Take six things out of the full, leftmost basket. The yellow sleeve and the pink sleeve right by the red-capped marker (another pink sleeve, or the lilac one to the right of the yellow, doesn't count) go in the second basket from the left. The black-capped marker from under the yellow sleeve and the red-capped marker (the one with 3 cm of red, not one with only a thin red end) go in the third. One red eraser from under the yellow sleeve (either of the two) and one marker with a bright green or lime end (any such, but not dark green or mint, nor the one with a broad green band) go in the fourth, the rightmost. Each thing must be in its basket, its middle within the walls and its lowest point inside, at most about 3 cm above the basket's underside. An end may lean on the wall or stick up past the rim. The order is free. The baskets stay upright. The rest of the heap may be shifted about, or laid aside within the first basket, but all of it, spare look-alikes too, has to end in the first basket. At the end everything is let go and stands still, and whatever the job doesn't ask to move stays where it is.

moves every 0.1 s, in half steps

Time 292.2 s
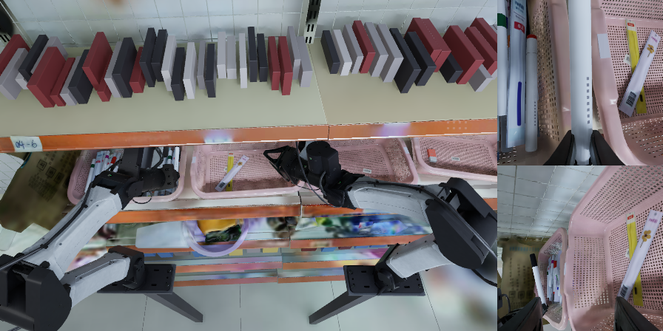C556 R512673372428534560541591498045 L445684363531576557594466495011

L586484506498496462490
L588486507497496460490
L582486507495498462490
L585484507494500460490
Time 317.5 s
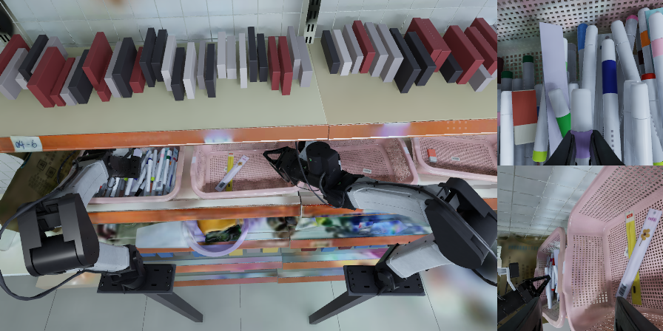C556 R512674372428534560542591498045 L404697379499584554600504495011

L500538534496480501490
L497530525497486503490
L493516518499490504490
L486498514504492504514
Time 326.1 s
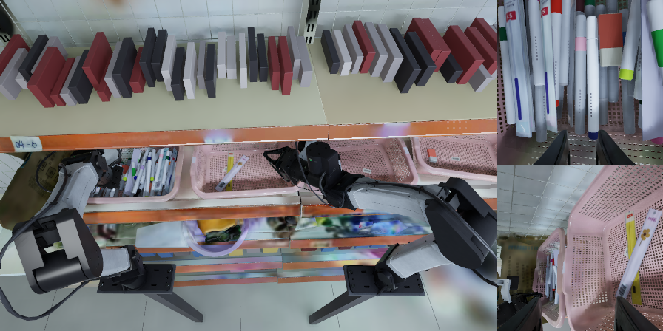C556 R512674372428534560542591498045 L387692365467587536593537498019

L455520506485486547500
L451524505486486545500
L456522499488486536500
L463524498492490526500
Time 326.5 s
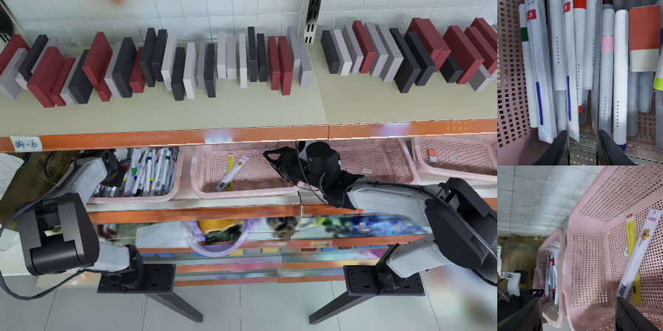C556 R512674372428534560542591498045 L382695367451582529586552498019

L469522495495492517500
L474524495496494513500
L476528493496496510500
L479530493494498509500
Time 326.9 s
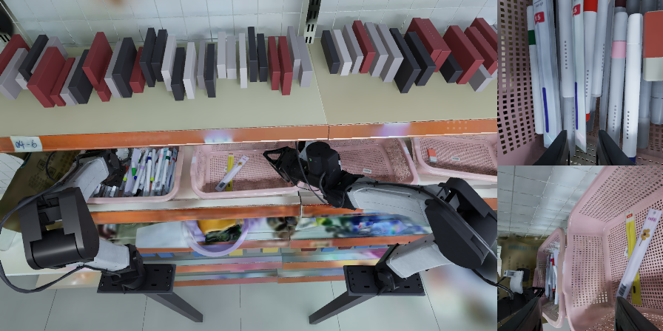C556 R512674372428534560542591498045 L380696368448580529584555500019

L477530492493498510500
L480528492492498509500
L483524489493498507500
L486520486493498507500
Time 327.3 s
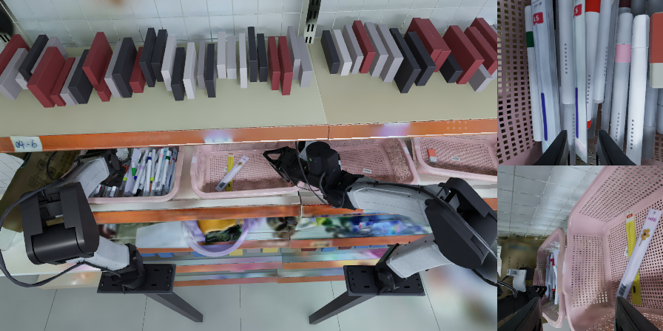C556 R512674372428534560542591498045 L379698369447580529583555501019

L487516485493498507500
L488516483492498506500
L488516483492498506500
L488516483492498506500
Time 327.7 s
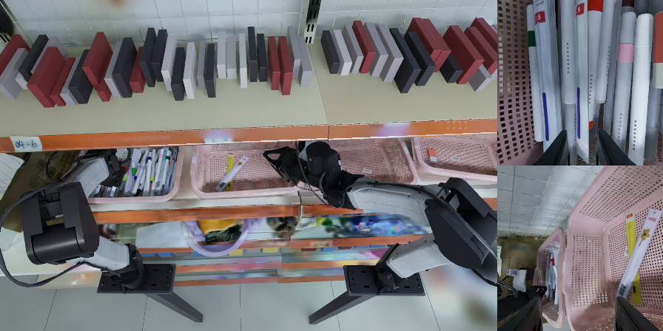C556 R512674372428534560542591498045 L379699369446579529583556501019

L491516486492500506500
L494510492496500504500
L497504497
hold
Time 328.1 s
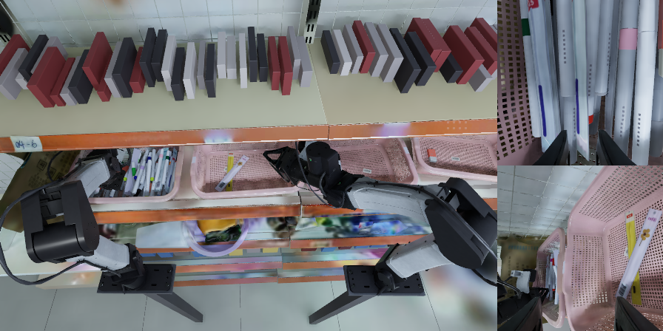C556 R512674372428534560542591498045 L378700367444579527582558499019

hold
hold
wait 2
L496506501497498503500
L490514504496498507500
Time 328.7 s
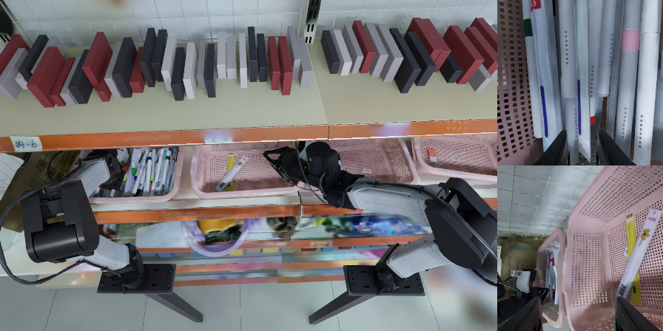C556 R512674372428534560542591498045 L377701367444578526581559499019

L486520506496496513500
L486520509496496516500
L483518509497498514500
L482516513499498510500
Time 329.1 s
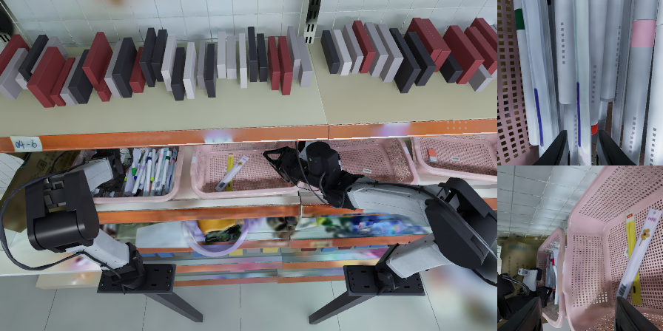C556 R512674372428534560542591498045 L375704367439576522578563499019

L483514514502500507500
L483514514
L487508510
L492504506
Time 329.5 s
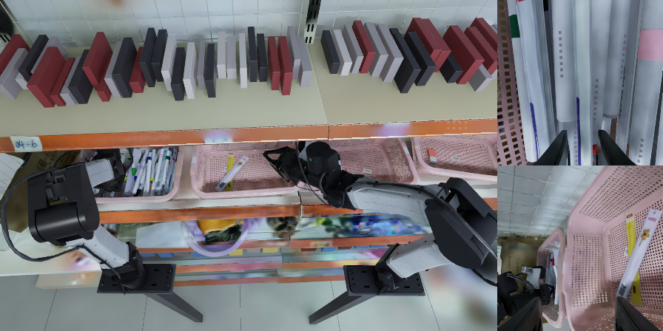C556 R512674372428534560542591498045 L373707369437574523576565499019

L497500506
hold
hold
hold
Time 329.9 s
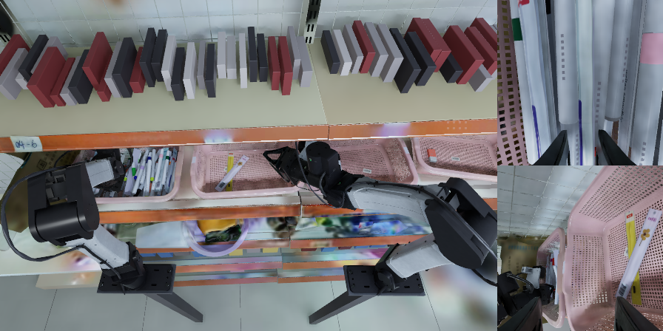C556 R512674372428534560542591498045 L373707369437574523576565499019

L499502501500500500480
L499500501500500500480
L500500500500500500493
hold
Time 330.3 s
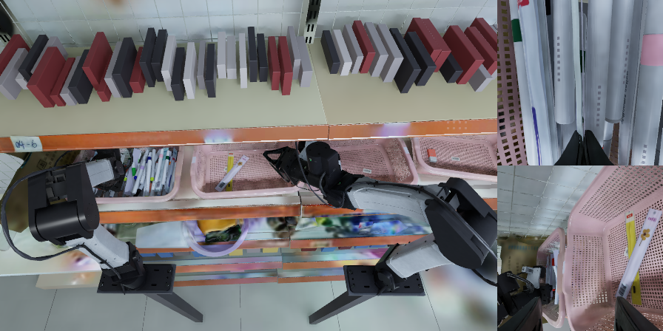C556 R512674372428534560542591498045 L372707370437574523576565499003

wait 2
L508486497
L514474494
L525450486504504496498
L531428480513506493498
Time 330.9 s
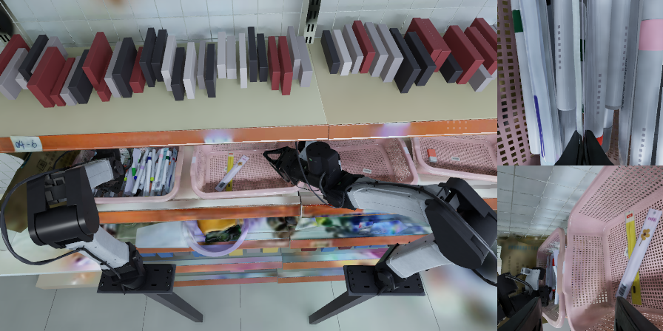C556 R512674372428534560542591498045 L373706368437575522576565498003

L544428484518508479498
L556446485517508463498
L565470485509510450498
L569474489509508445498
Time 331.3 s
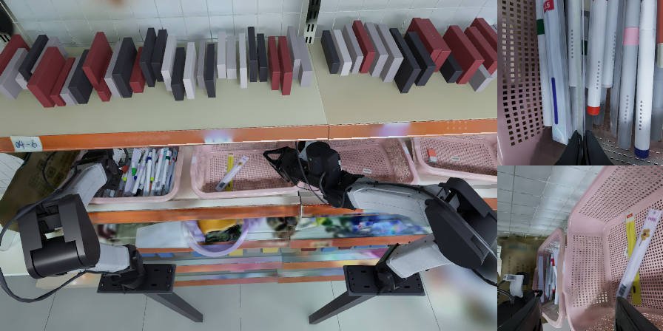C556 R512674372428534560542591498045 L379695366448580531584555500003

L562472491509506448498
L558474492511506452498
L545482494507504465498
L534486497507502476498
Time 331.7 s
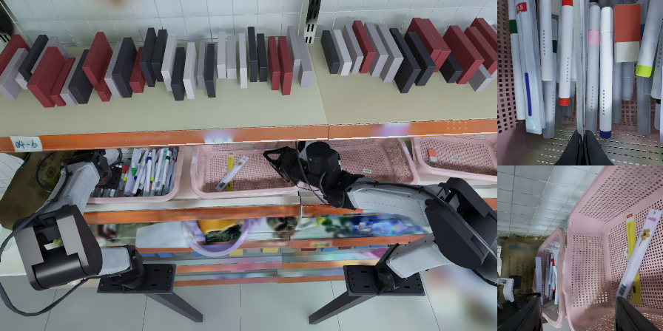C556 R512674372428534560542591498045 L385693364464587534592538499003

L523486503505502486498
L516482507507500490498
L511480508507500493498
L509480508508500494498
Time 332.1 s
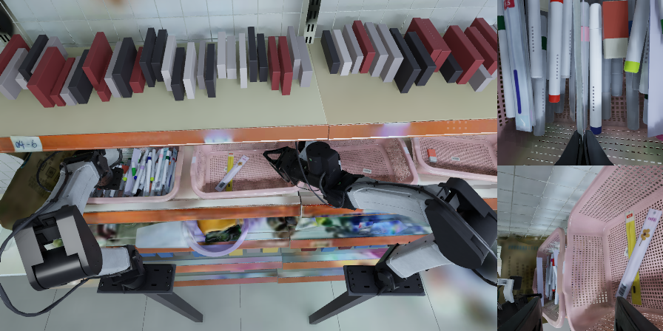C556 R512674372428534560542591498045 L386693363467588534594535499003

L507482507507500496498
L506488503
L503496503
hold
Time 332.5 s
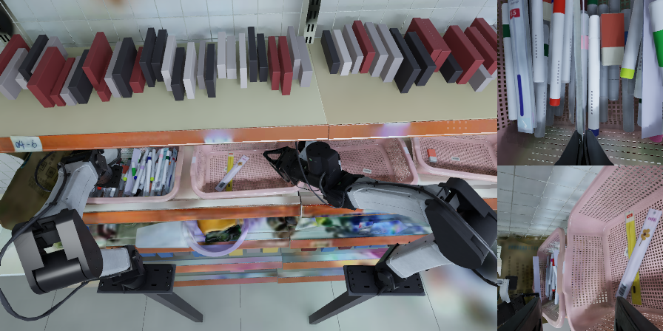C556 R512674372428534560542591498045 L387691364468588536594534500003

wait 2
L496516510497498503498
L492532523493496507498
L493552530490494507498
L496562533489494509498
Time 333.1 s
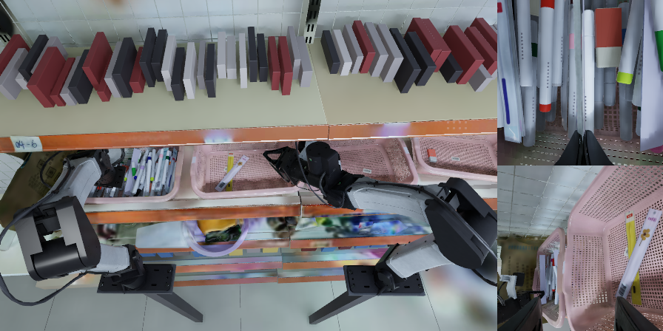C556 R512674372428534560542591498045 L388697366469590531594533499003

L498556528493494507498
L499552521496492507498
L496534513499494507498
L496522504500496506498
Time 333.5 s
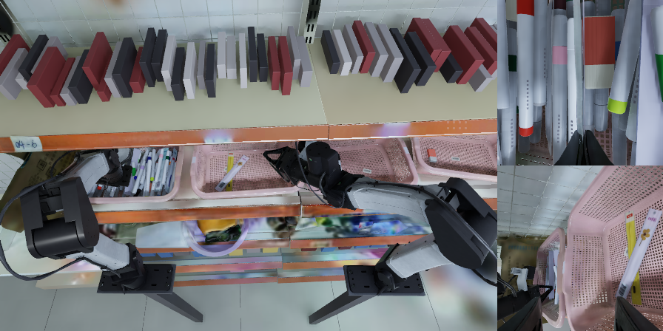C556 R512674372428534560542591498045 L388703370467590528594534500003

L494514497500496506522
L496516493497498506522
L496516490496498504516
L497518489496500504500
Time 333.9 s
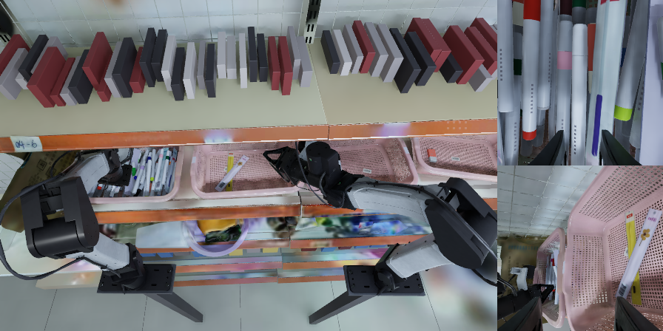C556 R512674372428534560542591498045 L388703370466589529594535502023

L498516490494500503500
L498512493
L504478490501502501500
L510448484506504500500
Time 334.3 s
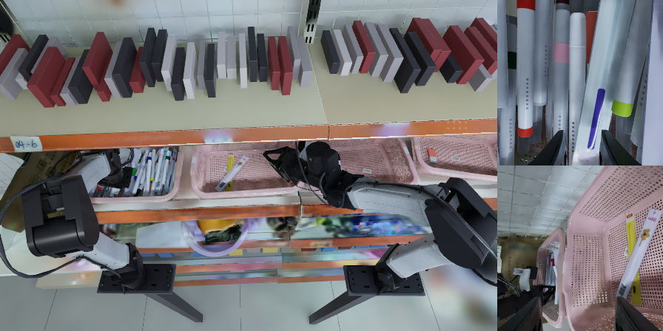C556 R512674372428534560542591498045 L388704369465589528593536502023

L486442480506508497492
L464448479504512496492
L455466484498514493495
L463474492498516493500
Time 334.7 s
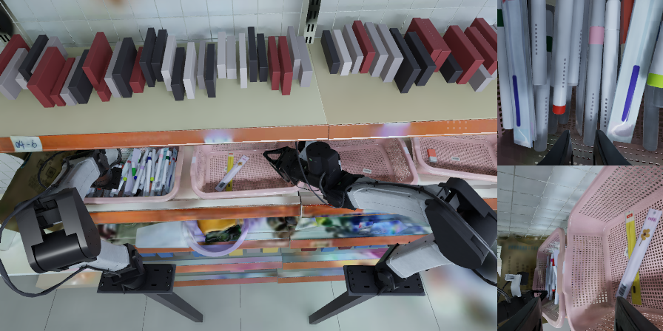C556 R512674372428534560542591498045 L382699365465589529593536502016

L479484505500518494500
L486492511501516493500
L489500514500514494500
L487500516500510494500
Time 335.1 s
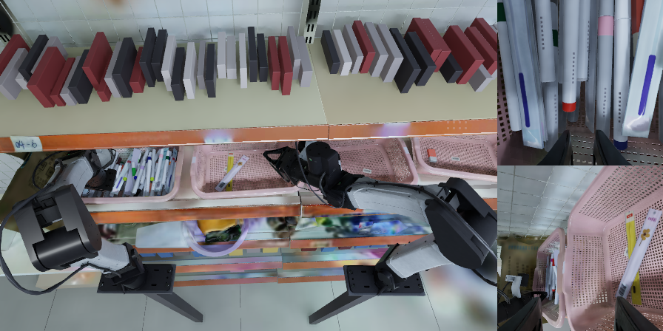C556 R512674372428534560542591498045 L379700364468591528594534497016

L488498519503510497500
L485494521506508497500
L485494521506508497500
L485494521506506497500
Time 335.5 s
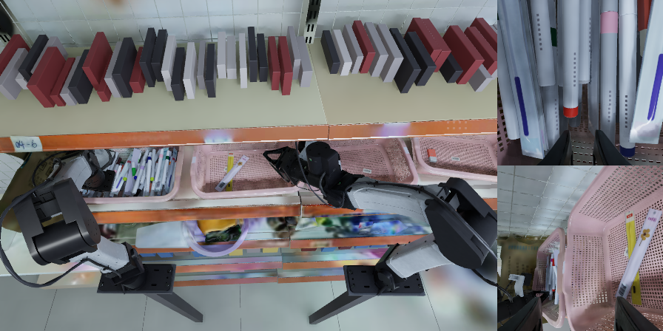C556 R512674372428534560542591498045 L377702365470591527594533495016

L489490520506506497500
L493484518507506498500
L496482518507506498500
L497482517507504498500
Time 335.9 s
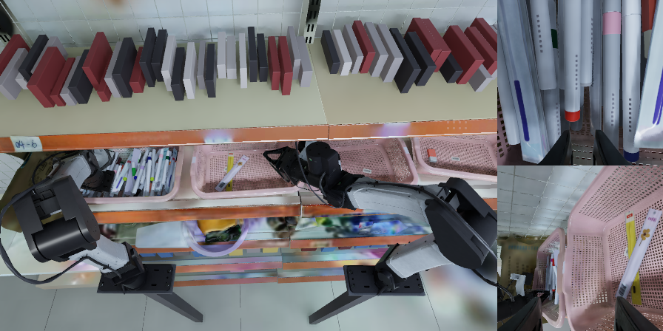C556 R512674372428534560542591498045 L377703365470592526594532494016

L496482516507504498500
L496482516507504498500
L496486513506504497500
L499492507
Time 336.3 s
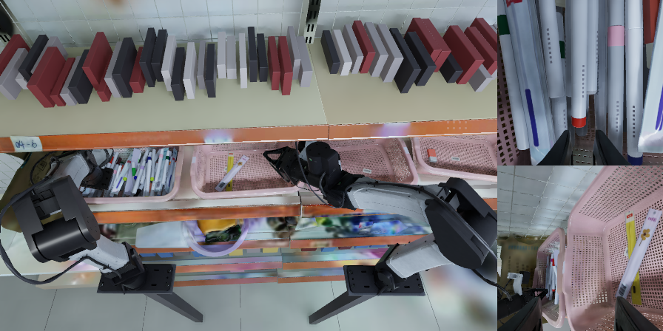C556 R512674372428534560542591498045 L376701367471591529595532494016

L500496503
hold
hold
hold
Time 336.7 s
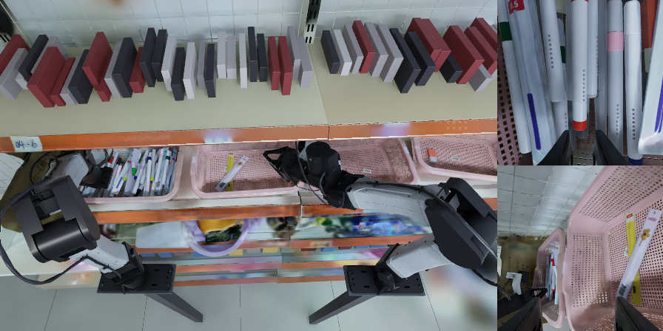C556 R512674372428534560542591498045 L376700367472591530595531493016

hold
hold
hold
L494520500497500500500
L486540503496502501500
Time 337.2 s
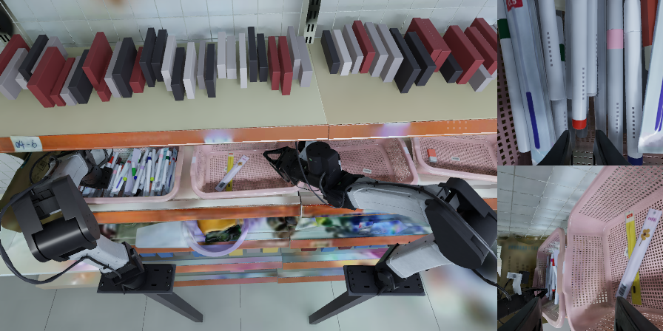C556 R512674372428534560542591498045 L376701367472592529595531493016

L483552509
L482556513
L487548513
L490542510
